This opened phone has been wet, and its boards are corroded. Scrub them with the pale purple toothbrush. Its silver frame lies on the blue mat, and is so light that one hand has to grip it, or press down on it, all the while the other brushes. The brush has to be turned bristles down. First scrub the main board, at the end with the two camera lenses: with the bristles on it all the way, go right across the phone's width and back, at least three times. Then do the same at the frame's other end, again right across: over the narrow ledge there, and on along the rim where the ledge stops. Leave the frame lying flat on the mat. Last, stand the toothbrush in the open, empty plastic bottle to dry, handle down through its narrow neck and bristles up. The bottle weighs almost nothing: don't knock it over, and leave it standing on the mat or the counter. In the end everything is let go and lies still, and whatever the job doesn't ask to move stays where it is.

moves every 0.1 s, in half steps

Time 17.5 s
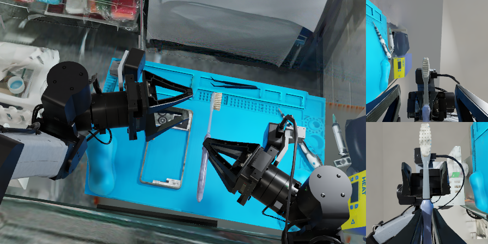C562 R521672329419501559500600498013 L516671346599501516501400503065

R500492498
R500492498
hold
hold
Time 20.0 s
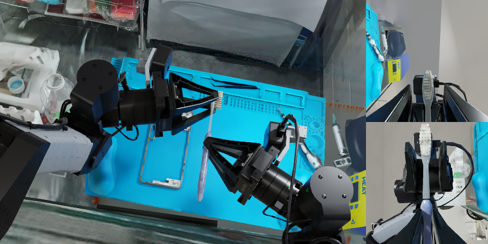C562 R521670329419500559500600500013 L526670347599499514499400503039

L499500504
hold
hold
hold
hold
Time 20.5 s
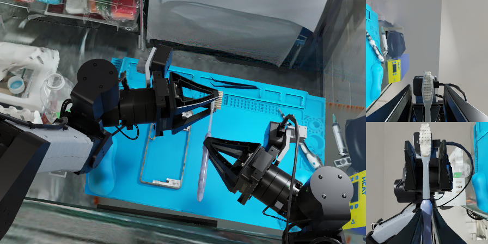C562 R521670329419500559500600500013 L527670347599499514499400503039

L500502502500502500479
L499500504500502500479
L497500504500502500472
L496500501500502500482
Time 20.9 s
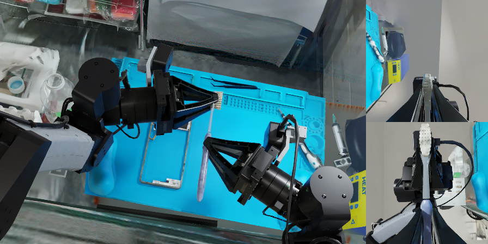C562 R521671329419500559500600499013 L527670348599499514499400503012

L498500500500502500489
L498500500500500500489
R500500500500500500514 L498500500500500500489
R500500500500500500512
R500500500500500500509
